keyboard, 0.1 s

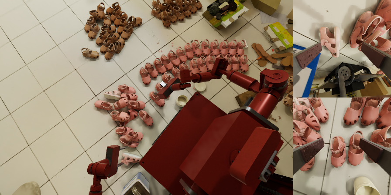R 93 1060 344, -43 88 21, 66 14 74, 83. L -156 1082 -112, 35 93 10, 11 -15 98, 94. Camera 1192, 0 97 26, 100 0 0

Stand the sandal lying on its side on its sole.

R> x1 L> a2 f3 s11 q1
